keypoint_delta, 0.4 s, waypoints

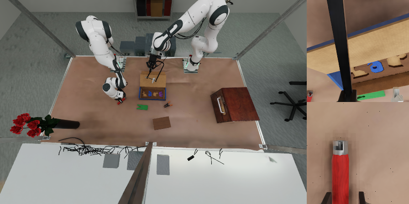R -408 1026 350, 1 100 -1, 69 -1 -72, 36. L -44 851 645, -23 81 -54, 91 0 -40, 9. Camera 1063, -1 95 31, 100 1 0

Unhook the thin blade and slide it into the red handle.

R592377576522499503478501502 L500500500492500504508500496
